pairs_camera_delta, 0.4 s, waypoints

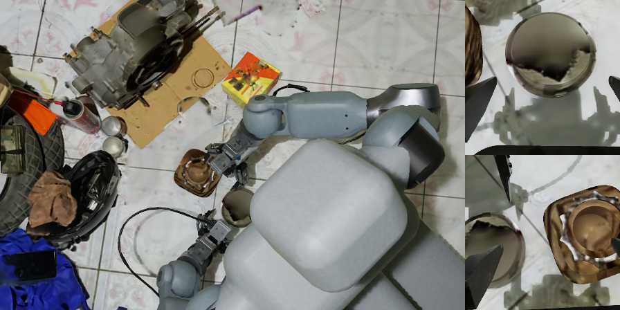R -41 62 1650, -39 52 76, -71 -69 11, 100. L -8 184 1672, 41 -40 82, 78 61 -9, 100. Camera 1739, 0 -16 -99

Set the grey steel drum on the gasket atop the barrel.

R: position x=+59 y=+22 z=+4 rotation rx=-3.5 ry=-3.5 rz=-2.5 grip=+1 | L: position x=+0 y=+0 z=+0 rotation rx=+0.0 ry=+0.0 rz=+0.0 grip=+1
